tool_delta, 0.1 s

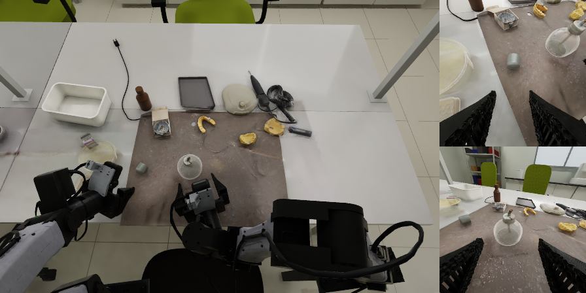R -62 662 240, -29 17 94, 95 -6 30, 90. L -265 677 232, 36 71 61, 90 -10 -42, 56. Camera 714, 0 88 47, 100 0 0

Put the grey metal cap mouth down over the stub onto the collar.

R493501496499493507501 L535495519502523516501
